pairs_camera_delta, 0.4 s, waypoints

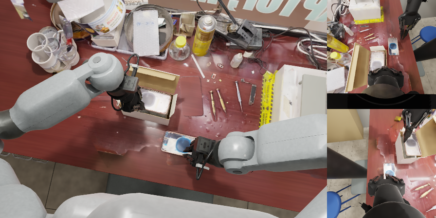R 72 152 987, -37 16 92, 23 -94 26, 13. L -69 -1 1004, 33 33 89, -24 94 -25, 2. Camera 1087, 0 -26 -97

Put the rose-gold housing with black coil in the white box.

R: position x=+0 y=+0 z=+0 grip=+1 | L: position x=-2 y=+2 z=+12 rotation rx=+0.1 ry=-0.4 rz=+0.3 grip=-2
